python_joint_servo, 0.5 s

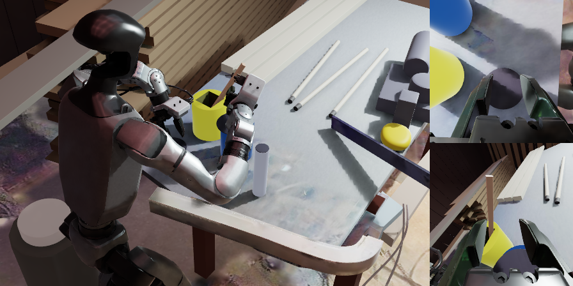R joints -46 -46 13 -11 85 35 -2, 372 -50 174, 70 69 -19, 56 -69 -46, 44. L joints -63 53 -42 -38 -38 80 -43, 215 40 55, 2 -49 -87, -100 -7 2, 38. Camera -428 -830 957, 51 56 -65, 74 -67 0
right.servo_j([-0.805, -0.803, 0.226, -0.185, 1.481, 0.618, -0.029])
right.gripper.move(0.044)
left.servo_j([-1.100, 0.920, -0.725, -0.661, -0.660, 1.395, -0.750])
left.gripper.move(0.038)

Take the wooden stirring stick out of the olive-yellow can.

right.servo_j([-0.829, -0.748, 0.244, -0.179, 1.473, 0.597, -0.045])
right.gripper.move(0.045)
left.servo_j([-1.136, 0.945, -0.757, -0.638, -0.754, 1.358, -0.678])
